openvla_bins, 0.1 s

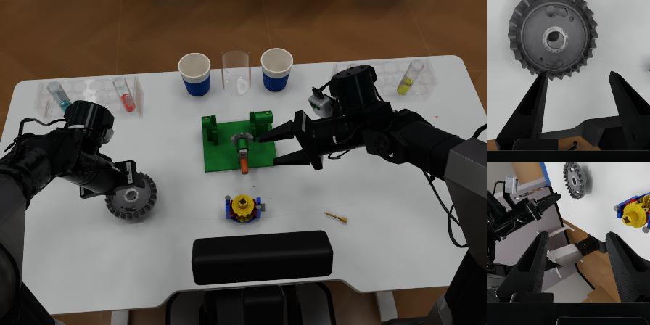R 53 -24 714, -87 19 46, 47 61 64, 55. L -230 51 776, 21 29 93, 96 -24 -14, 57. Camera 819, -1 -47 -88

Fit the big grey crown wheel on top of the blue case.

133 123 126 100 126 145 150 123 131 133 120 117 117 153
